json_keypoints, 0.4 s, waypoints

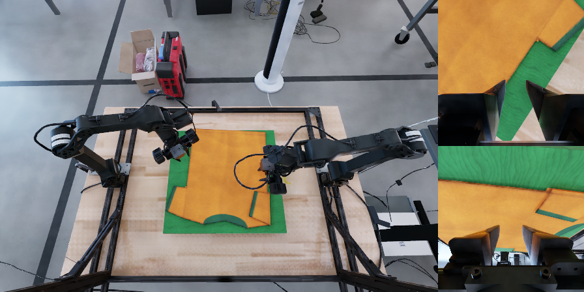R -11 -147 139, -2 53 -85, -100 -6 -1, 36. L 69 159 135, -23 -27 -93, -51 85 -12, 35. Camera -259 9 931, 42 1 -91, 0 -100 -1
{"right": {"points": [-8.8, -210.8, 240.8, 16.4, -145.6, 139.4, -39.3, -149.0, 138.7]}, "left": {"points": [96.5, 191.7, 246.8, 54.5, 182.6, 131.5, 82.6, 135.8, 138.0]}}

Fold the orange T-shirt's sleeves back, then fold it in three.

{"right": {"points": [-108.0, -189.0, 247.8, -85.9, -127.7, 143.1, -141.8, -135.0, 142.2]}, "left": {"points": [16.2, 190.9, 253.9, -5.3, 209.7, 134.0, -0.9, 153.7, 137.7]}}
